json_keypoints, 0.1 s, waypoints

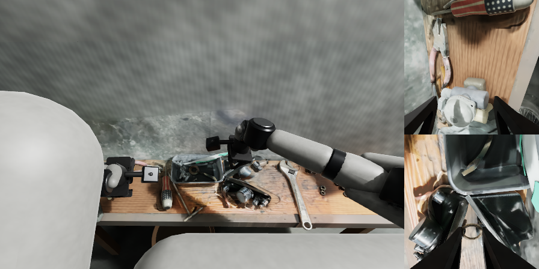R 473 -41 107, -2 15 -99, 100 -3 -2, 21. L 390 290 141, 42 1 -91, -91 -3 -42, 59. Base. Camera 64 60 671, 70 1 -71, 0 -100 -1
{"right": {"points": [475.6, -59.4, 225.2, 452.9, -40.8, 107.0, 494.1, -42.2, 106.1]}, "left": {"points": [340.1, 288.3, 250.3, 354.5, 288.4, 124.8, 426.3, 290.9, 158.0]}, "base": [0.0, 0.0, 0.000]}

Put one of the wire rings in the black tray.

{"right": {"points": [477.6, -41.1, 229.6, 465.7, -25.3, 110.8, 485.7, -25.8, 110.4]}, "left": {"points": [340.7, 287.3, 250.9, 354.6, 287.9, 125.2, 427.0, 290.5, 158.5]}, "base": [0.0, 0.0, 0.002]}
